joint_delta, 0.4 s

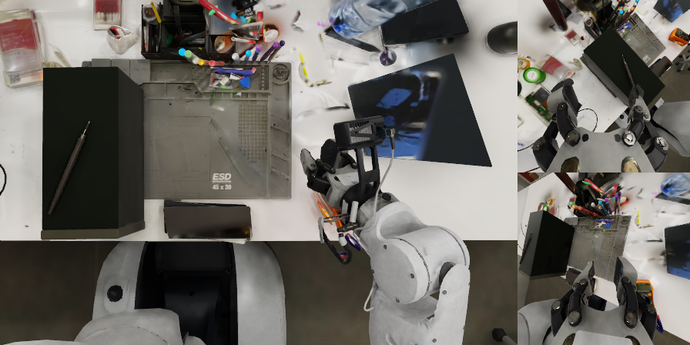R joints -111 -57 118 -128 -21 -4 65, 351 -300 198, 63 45 -63, 22 -88 -41, 36. L joints 88 -55 -103 -131 24 -18 -80, 366 214 278, 47 -55 -69, -67 -73 13, 90. Camera 288 -202 861, 4 -1 -100, 1 -100 1

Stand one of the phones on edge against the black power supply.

R568516448594665580562499 L222524803582375537437501
